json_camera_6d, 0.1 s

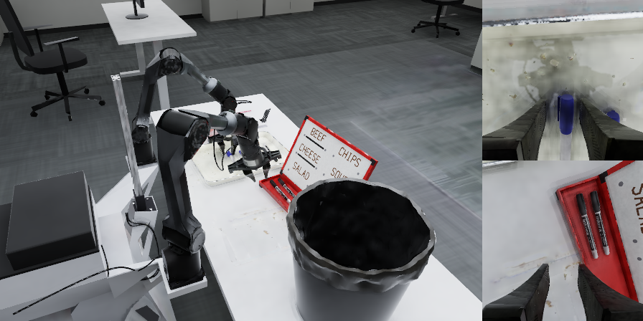R 57 47 1212, 24 63 74, 95 -30 -6, 31. L -53 -34 1542, -2 84 55, 93 -19 32, 35. Camera 840, -1 -83 -55
{"right": {"position": [0.057, 0.047, 1.212], "rotation": [-0.184, -0.715, 0.674, 0.953, -0.298, -0.056], "gripper": 0.031}, "left": {"position": [-0.053, -0.034, 1.542], "rotation": [-0.365, -0.516, 0.775, 0.931, -0.186, 0.315], "gripper": 0.035}}

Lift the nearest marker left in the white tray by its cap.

{"right": {"position": [0.008, 0.034, 1.203], "rotation": [0.054, -0.819, 0.571, 0.982, -0.061, -0.180], "gripper": 0.032}, "left": {"position": [-0.050, -0.028, 1.545], "rotation": [-0.362, -0.513, 0.779, 0.932, -0.193, 0.307], "gripper": 0.036}}
